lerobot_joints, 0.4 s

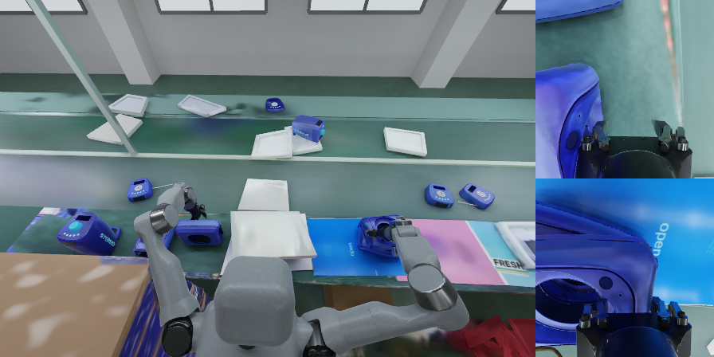R joints -80 -36 6 84 -70 20 27, 493 -577 131, 50 7 -86, -13 99 0, 58. L joints 121 66 -32 -63 108 22 -56, 556 358 42, -3 -17 -99, 99 -14 0, 69. Camera -64 -68 1191, 65 4 -76, 4 -100 -1
{"right_j1.pos": -79.8, "right_j2.pos": -36.3, "right_j3.pos": 6.2, "right_j4.pos": 84.2, "right_j5.pos": -70.0, "right_j6.pos": 19.9, "right_j7.pos": 27.1, "right_grip.pos": 66, "left_j1.pos": 121.0, "left_j2.pos": 66.1, "left_j3.pos": -31.6, "left_j4.pos": -63.4, "left_j5.pos": 108.1, "left_j6.pos": 22.4, "left_j7.pos": -56.3, "left_grip.pos": 79}

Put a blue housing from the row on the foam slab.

{"right_j1.pos": -79.7, "right_j2.pos": -36.3, "right_j3.pos": 6.1, "right_j4.pos": 84.3, "right_j5.pos": -70.2, "right_j6.pos": 19.8, "right_j7.pos": 27.2, "right_grip.pos": 36, "left_j1.pos": 121.0, "left_j2.pos": 66.1, "left_j3.pos": -31.7, "left_j4.pos": -63.4, "left_j5.pos": 108.1, "left_j6.pos": 22.4, "left_j7.pos": -56.3, "left_grip.pos": 78}
